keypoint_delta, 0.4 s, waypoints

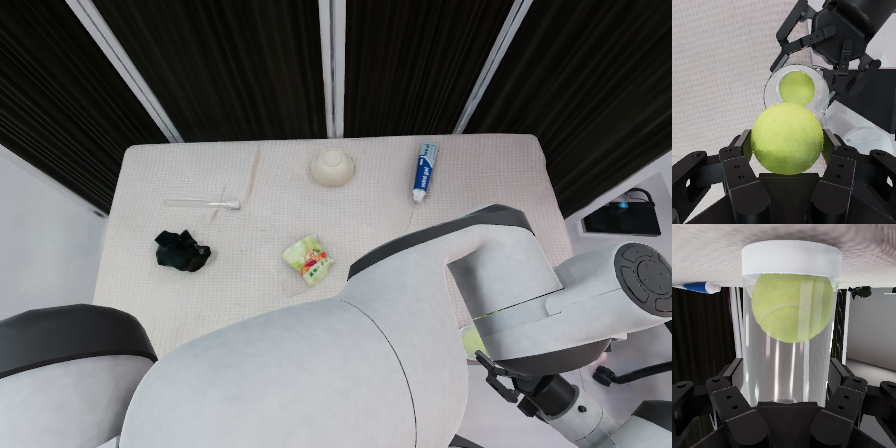R 321 757 63, -70 0 71, -71 -1 -70, 72. L 288 642 85, 1 100 2, -15 2 -99, 59. Camera 858, 1 92 38, 100 -1 0

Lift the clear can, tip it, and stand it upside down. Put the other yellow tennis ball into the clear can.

R500498500471499472529500528 L514497486503499535490503456
